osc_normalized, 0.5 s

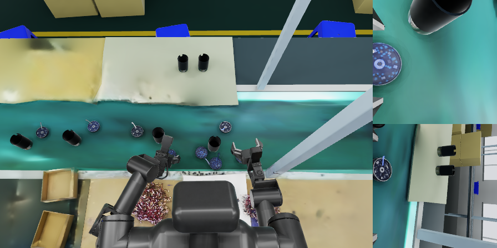R 451 -226 130, 94 16 -30, 17 -99 2, 107. L 401 142 25, 48 -15 -87, -30 -95 0, 86. Camera 45 30 1313, 38 2 -92, 1 -100 -2

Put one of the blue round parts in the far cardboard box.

[0.000, 0.000, 0.000, 0.000, 0.000, 0.000, -1.00, 0.036, -0.012, -0.102, 0.000, 0.000, 0.000, -0.61]
